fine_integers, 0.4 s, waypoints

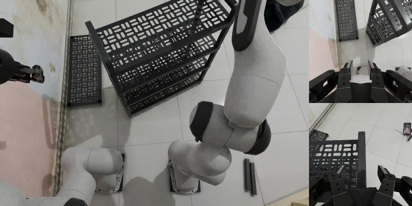R 593 -325 696, 52 30 -80, 47 -88 -2, 60. L 180 279 747, 28 0 -96, 1 -100 0, 30. Camera -50 -39 1190, 35 0 -94, 1 -100 1
59254,-32474,69578,-27487,-6697,-8990,5978,17971,27851,74687,-31083,-85,-4430,2988

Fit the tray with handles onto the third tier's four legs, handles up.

done
